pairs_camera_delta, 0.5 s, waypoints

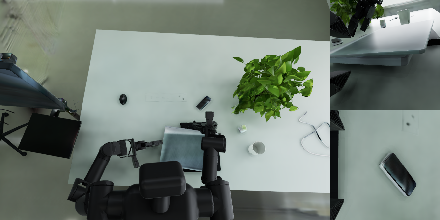R 262 76 1382, -4 -29 95, 100 -1 4, 108. L -35 213 1297, 89 -6 45, -42 27 87, 61. Camera 1343, 1 -36 -93

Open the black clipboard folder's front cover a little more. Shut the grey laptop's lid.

R: position x=-1 y=+1 z=+0 rotation rx=-0.3 ry=-0.1 rz=-0.1 | L: position x=+0 y=+2 z=+3 rotation rx=+0.0 ry=+0.0 rz=+0.0 grip=-1
